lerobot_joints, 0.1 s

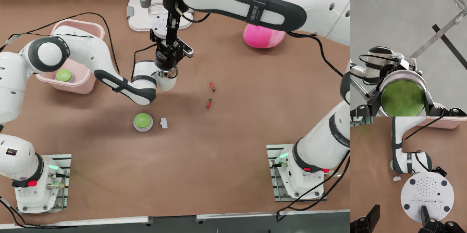R joints 44 -2 11 -92 7 96 -27, 300 -33 483, -6 14 -99, 99 -14 -8, 65. L joints -15 69 -47 -96 -112 50 45, 344 -16 443, 0 -4 100, 73 68 3, 66. Camera -272 -23 1195, 39 -1 -92, -5 -100 -1
{"right_j1.pos": 43.8, "right_j2.pos": -2.0, "right_j3.pos": 11.1, "right_j4.pos": -92.0, "right_j5.pos": 7.3, "right_j6.pos": 96.2, "right_j7.pos": -26.7, "right_grip.pos": 77, "left_j1.pos": -14.7, "left_j2.pos": 69.2, "left_j3.pos": -46.8, "left_j4.pos": -95.6, "left_j5.pos": -112.2, "left_j6.pos": 49.9, "left_j7.pos": 45.4, "left_grip.pos": 78}

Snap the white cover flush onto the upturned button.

{"right_j1.pos": 44.3, "right_j2.pos": -1.5, "right_j3.pos": 11.7, "right_j4.pos": -92.5, "right_j5.pos": 4.8, "right_j6.pos": 97.7, "right_j7.pos": -24.3, "right_grip.pos": 76, "left_j1.pos": -14.8, "left_j2.pos": 69.3, "left_j3.pos": -46.9, "left_j4.pos": -95.5, "left_j5.pos": -112.3, "left_j6.pos": 49.8, "left_j7.pos": 45.4, "left_grip.pos": 31}
